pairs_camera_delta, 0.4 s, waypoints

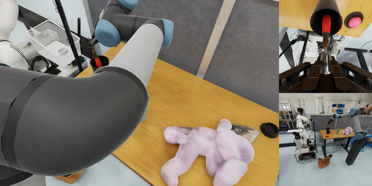R -201 -219 778, -57 27 78, -41 73 -55, 8. Camera 760, -1 -60 -80

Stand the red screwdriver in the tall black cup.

position x=+0 y=+37 z=+48 rotation rx=-0.1 ry=-0.1 rz=-0.1 grip=-7
